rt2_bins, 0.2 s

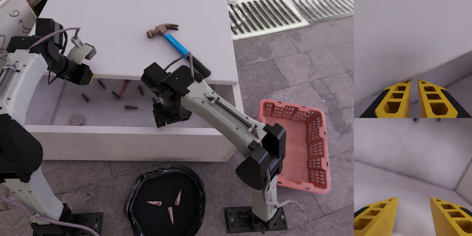R 311 -19 282, 9 4 -100, 27 -96 -1, 46. L 468 268 300, 33 -25 -91, -48 -88 6, 8. Camera 13 12 926, 43 -8 -90, -4 -100 7

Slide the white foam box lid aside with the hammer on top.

0 128 128 128 128 128 127 128 134 128 128 128 129 128 232
